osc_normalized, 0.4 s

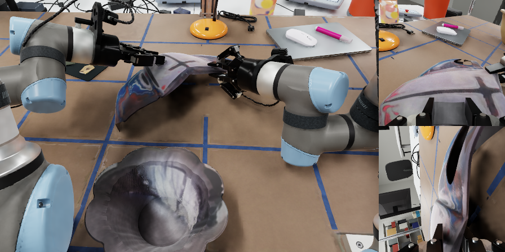R 507 -15 87, 67 65 -34, -33 -15 -93, 22. L 527 135 103, 44 -81 -40, -81 -55 22, 39. Camera -68 11 481, 68 5 -73, 6 -100 -1

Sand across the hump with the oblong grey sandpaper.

[0.000, 0.000, 0.000, 0.000, 0.000, 0.000, 0.99, 0.044, -0.064, 0.009, 0.070, 0.046, 0.015, 1.00]
